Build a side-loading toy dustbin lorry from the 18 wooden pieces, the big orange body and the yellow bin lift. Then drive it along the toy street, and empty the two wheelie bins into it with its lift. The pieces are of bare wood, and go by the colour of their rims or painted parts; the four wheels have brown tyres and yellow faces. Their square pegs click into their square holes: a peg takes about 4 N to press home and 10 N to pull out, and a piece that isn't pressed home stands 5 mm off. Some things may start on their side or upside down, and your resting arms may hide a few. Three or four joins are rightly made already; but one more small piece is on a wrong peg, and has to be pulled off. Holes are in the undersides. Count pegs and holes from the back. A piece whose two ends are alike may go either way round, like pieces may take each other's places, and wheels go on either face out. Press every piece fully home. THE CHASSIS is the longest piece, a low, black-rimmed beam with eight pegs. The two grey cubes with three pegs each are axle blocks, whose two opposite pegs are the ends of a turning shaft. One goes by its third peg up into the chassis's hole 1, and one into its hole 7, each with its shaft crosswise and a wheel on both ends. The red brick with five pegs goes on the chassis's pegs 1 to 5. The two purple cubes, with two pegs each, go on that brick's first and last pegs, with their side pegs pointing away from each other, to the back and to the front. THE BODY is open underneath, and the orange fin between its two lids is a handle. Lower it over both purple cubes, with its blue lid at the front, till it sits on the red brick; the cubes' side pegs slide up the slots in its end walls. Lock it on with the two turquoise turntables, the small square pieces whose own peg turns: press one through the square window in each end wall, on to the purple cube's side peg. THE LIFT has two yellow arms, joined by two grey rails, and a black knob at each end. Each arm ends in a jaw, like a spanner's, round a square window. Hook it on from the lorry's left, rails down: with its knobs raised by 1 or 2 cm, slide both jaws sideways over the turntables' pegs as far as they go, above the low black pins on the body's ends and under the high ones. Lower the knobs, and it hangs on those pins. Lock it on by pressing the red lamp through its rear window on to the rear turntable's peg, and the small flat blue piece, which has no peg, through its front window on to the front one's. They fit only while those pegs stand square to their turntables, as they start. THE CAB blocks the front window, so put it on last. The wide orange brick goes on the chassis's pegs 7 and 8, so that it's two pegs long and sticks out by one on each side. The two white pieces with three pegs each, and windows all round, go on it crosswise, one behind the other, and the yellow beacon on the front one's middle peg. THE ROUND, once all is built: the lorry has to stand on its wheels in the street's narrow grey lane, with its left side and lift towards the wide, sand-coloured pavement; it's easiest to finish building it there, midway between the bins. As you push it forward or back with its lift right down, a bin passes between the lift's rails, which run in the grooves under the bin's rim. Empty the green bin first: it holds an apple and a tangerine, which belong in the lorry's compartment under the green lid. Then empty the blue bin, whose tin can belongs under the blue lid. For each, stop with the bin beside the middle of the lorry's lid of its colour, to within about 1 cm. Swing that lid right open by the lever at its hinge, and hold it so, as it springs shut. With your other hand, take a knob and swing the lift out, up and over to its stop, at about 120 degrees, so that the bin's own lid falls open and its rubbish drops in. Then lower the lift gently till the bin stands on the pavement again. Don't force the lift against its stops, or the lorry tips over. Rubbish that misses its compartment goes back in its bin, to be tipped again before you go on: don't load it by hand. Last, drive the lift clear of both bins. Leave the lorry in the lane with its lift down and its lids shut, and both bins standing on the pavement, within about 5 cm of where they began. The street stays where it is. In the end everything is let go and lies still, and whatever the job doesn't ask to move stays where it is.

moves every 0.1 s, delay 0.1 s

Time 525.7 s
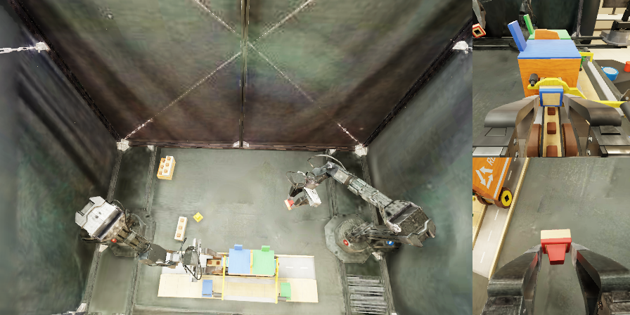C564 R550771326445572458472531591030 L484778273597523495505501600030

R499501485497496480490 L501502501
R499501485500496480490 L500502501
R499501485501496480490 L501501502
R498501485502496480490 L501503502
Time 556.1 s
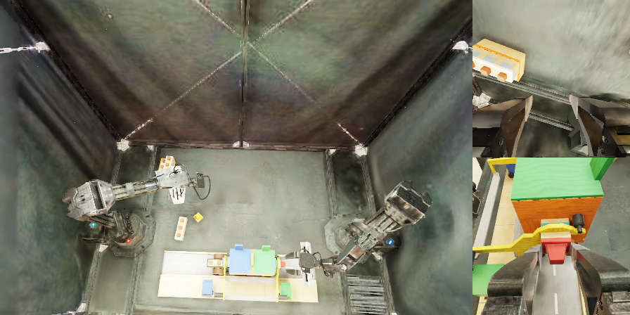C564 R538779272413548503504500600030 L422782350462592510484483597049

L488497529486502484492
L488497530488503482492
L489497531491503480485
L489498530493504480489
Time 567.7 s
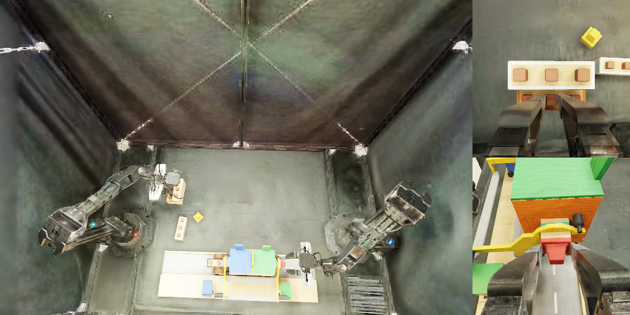C564 R538779272413549504504499600030 L429783343540592497509499600013

R503507502 L519494470502500497490
R504507502 L523493464502501497490
R504508503 L517494473
R503507502 L517494473
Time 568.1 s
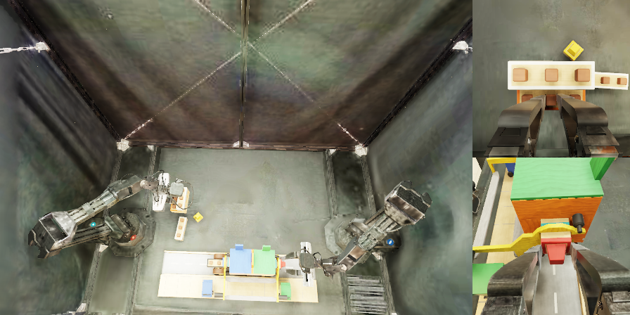C564 R538779272413549504504499600030 L434781333541591498508498600013

R503507503 L518493470502500498490
R503507502 L523492463502502498490
R503507503 L518494471502503498490
R503506502 L518493473502502497490
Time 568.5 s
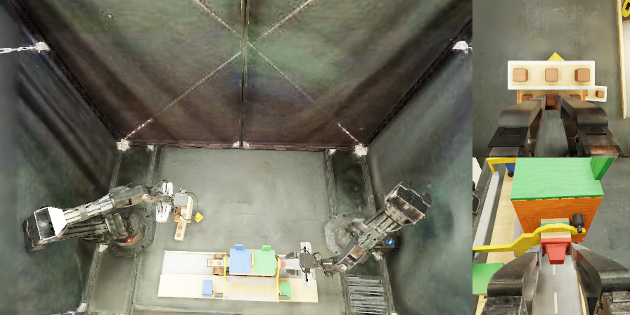C564 R538779272413549504504499600030 L439780322541591499507497600013

R503507502 L521491471502500497490
R503507502 L525489464502502497490
R504508503 L522488472502504496490
R503507502 L522488473502503496490
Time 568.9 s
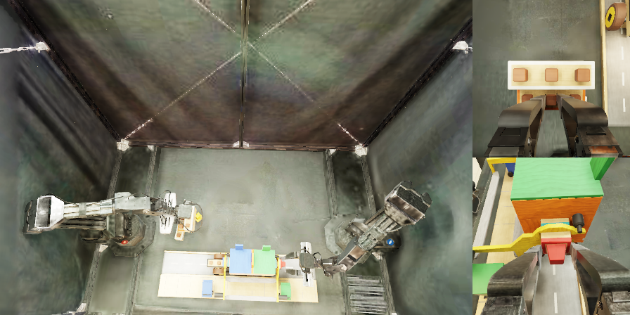C564 R538779272413549504504499600030 L444779312541591501506496600013

R503507503 L524488470502501496490
R503507503 L527487462502502496490
R504508502 L523488469502504496490
R503507502 L522488470502503496490
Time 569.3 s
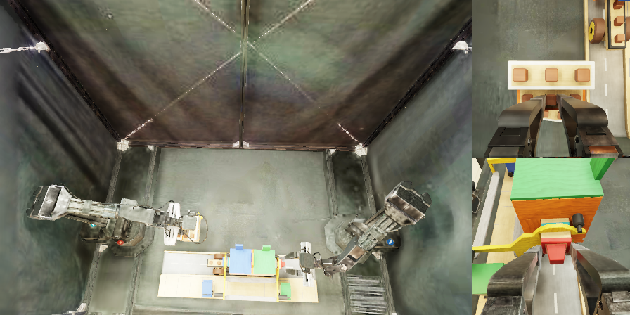C564 R538779272413549504504499600030 L449777302542591503505494600013

R503507502 L523487467501501496490
R503506502 L525487459501502496490
R504507502 L520489467501503496490
R504508503 L520488468501503496490
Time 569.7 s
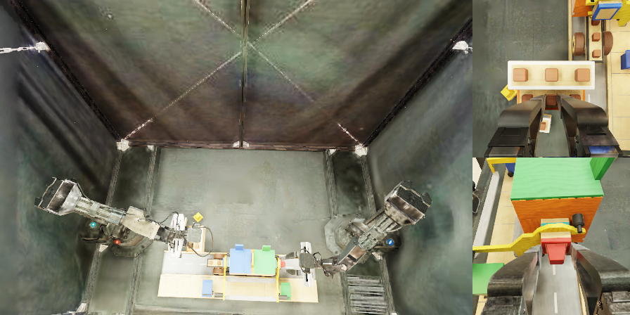C564 R538779272413549504504499600030 L455775292543590505503493600013

R504507502 L523486465501502496490
R504508503 L524486459501502496490
R504508503 L519487466500503496490
R503507502 L518490471500503496490
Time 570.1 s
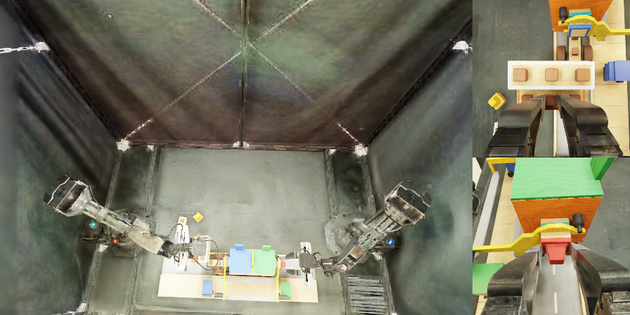C564 R538779272413549504504499600030 L461774282544589507503491600013

R503507502 L518492474500501496490
R503507503 L517493475500501496490
R504508502 L515492476500502496490
R504507503 L513492481500503497490
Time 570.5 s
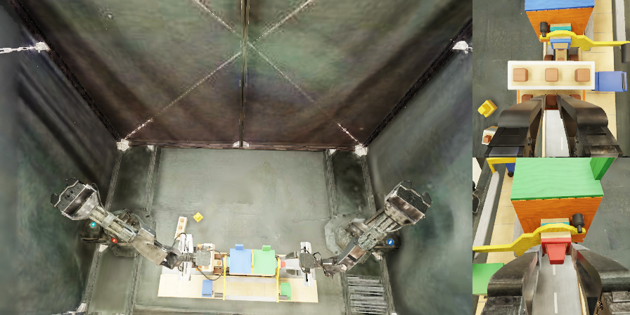C564 R538779272413549504504499600030 L465774276546589508501490600013

R504507502 L511495486499502497490
R503507503 L511498489499502497490
R504508503 L511498491499501497490
R503507502 L511498491499502497490
